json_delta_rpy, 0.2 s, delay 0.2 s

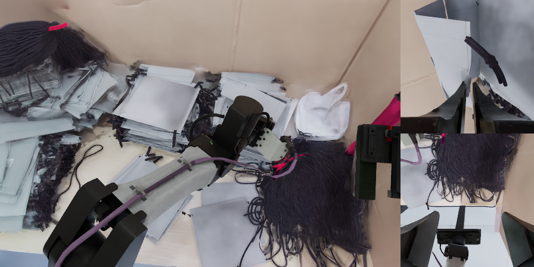R 280 -277 317, 48 0 -88, 0 -100 0, 87. L 529 -95 168, 77 -47 -43, -37 23 -90, 9. Camera 110 -7 705, 52 5 -85, 9 -100 0

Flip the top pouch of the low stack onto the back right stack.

{"left": {"position": {"x": -4.3, "y": 3.0, "z": -9.2}, "rotation": {"roll": 0.5, "pitch": 1.2, "yaw": -0.3}, "grip": 0.00}}
